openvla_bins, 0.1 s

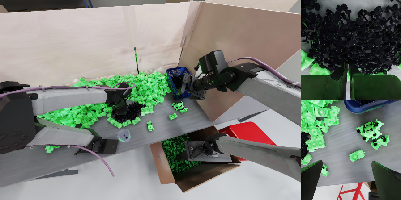R 199 -31 486, -21 5 98, 94 28 19, 87. L -184 92 595, -10 32 94, 95 -25 19, 2. Camera 569, -2 -61 -79

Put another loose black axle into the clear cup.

128 128 128 128 128 128 255 128 128 128 128 128 128 0
